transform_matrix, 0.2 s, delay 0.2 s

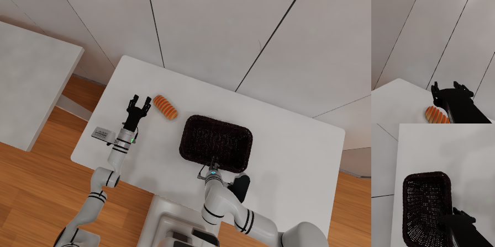R 344 -5 74, 37 0 -93, -93 -7 -37, 43. L 485 357 180, 100 0 1, 0 -90 43, 62. Camera 286 100 889, 22 8 -97, 34 -94 0
right matrix: 0.063 -0.927 0.369 0.344 -0.998 -0.068 0.000 -0.005 0.025 -0.368 -0.929 0.074; gripper: 0.043
left matrix: -0.014 -0.003 1.000 0.485 0.426 -0.905 0.003 0.357 0.904 0.426 0.014 0.180; gripper: 0.062

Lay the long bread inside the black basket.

right matrix: 0.076 -0.936 0.343 0.337 -0.997 -0.062 0.051 -0.033 -0.026 -0.346 -0.938 0.109; gripper: 0.044
left matrix: 0.318 0.110 0.942 0.485 0.598 -0.794 -0.109 0.362 0.736 0.598 -0.319 0.178
